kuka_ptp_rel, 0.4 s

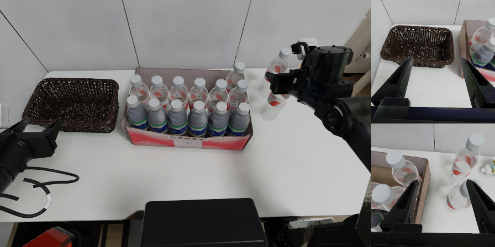R joints 7 92 -78 19 0 2, 394 -282 253, 86 9 -51, 10 -100 -1, 65. L joints -22 64 -73 38 19 -10, 231 294 297, 91 -2 -42, -2 -100 1, 65. Camera -16 -10 708, 49 -1 -87, -3 -100 0

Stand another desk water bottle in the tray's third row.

R: PTP_REL {A1 -4.97, A2 -3.69, A3 4.18, A4 -0.12, A5 0.40, A6 -1.30}
R: GRIP(66.4)
L: GRIP(66.4)
